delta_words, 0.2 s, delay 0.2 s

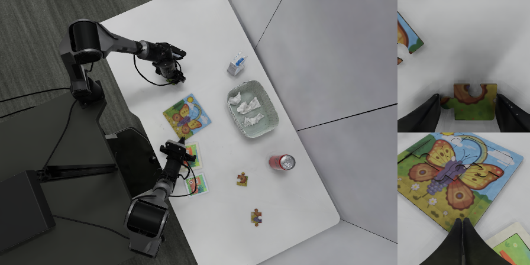R -61 1016 85, 24 60 76, 96 0 -30, 0. L -112 1019 354, 1 100 -1, 86 -1 -50, 54. Camera 1032, 1 99 12, 100 -1 0

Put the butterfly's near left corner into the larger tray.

R right 0 L right 4 up 31 near 20 tipaway 1 cw 17 tipright 3 close 3
